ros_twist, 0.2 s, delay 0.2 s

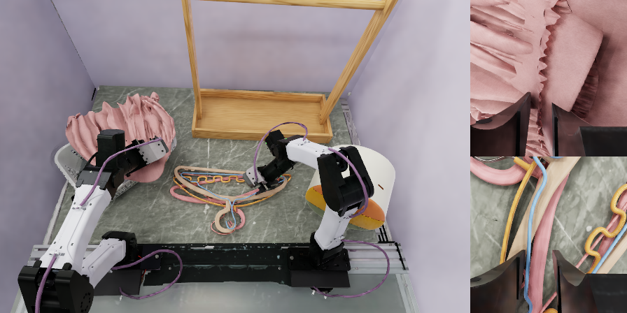R 235 -104 42, -31 63 -71, 83 54 11, 31. L 281 291 184, 73 -18 -66, -65 -49 -59, 22. Camera -186 10 966, 52 -4 -86, 0 -100 4

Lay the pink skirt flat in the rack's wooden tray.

right_twist: {linear: {x: 0.032, y: -0.053, z: 0.135}, angular: {x: 0.01, y: -0.10, z: -0.26}}
right_gripper: {position: 0.032}
left_twist: {linear: {x: -0.021, y: -0.136, z: 0.002}, angular: {x: -0.05, y: 0.11, z: -0.24}}
left_gripper: {position: 0.000}
